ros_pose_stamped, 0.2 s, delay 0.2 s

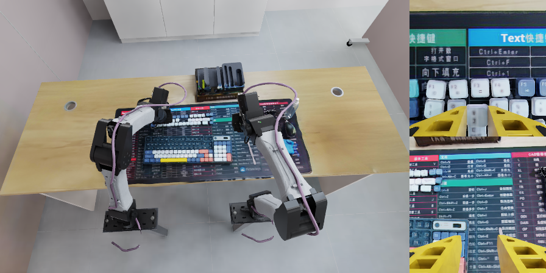R 309 -209 205, 59 -2 -81, -1 -100 1, 30. L 447 126 36, 44 -1 -90, 0 -100 1, 16. Camera -123 -48 936, 45 -1 -89, -6 -100 -1
right_pose: {position: {x: 0.3093, y: -0.2090, z: 0.2045}, orientation: {x: 0.951, y: -0.001, z: 0.310, w: 0.008}}
right_gripper: {position: 0.0300}
left_pose: {position: {x: 0.4474, y: 0.1258, z: 0.0364}, orientation: {x: 0.975, y: 0.000, z: 0.224, w: 0.003}}
left_gripper: {position: 0.0155}

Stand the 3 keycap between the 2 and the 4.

right_pose: {position: {x: 0.3092, y: -0.2088, z: 0.2047}, orientation: {x: 0.950, y: -0.001, z: 0.311, w: 0.007}}
right_gripper: {position: 0.0301}
left_pose: {position: {x: 0.4474, y: 0.1261, z: 0.0261}, orientation: {x: 0.977, y: -0.001, z: 0.211, w: -0.001}}
left_gripper: {position: 0.0112}
